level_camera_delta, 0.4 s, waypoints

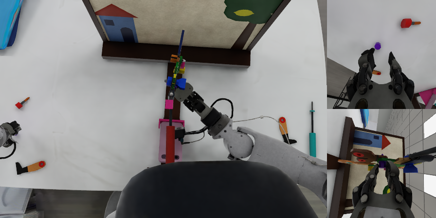R 48 880 212, -73 -11 67, -6 -97 -23, 19. L -513 1018 94, -13 98 17, 70 -3 71, 36. Camera 1072, 0 99 17, 100 0 0

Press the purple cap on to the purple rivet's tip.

R500500500500500500481 L480504495502501506499
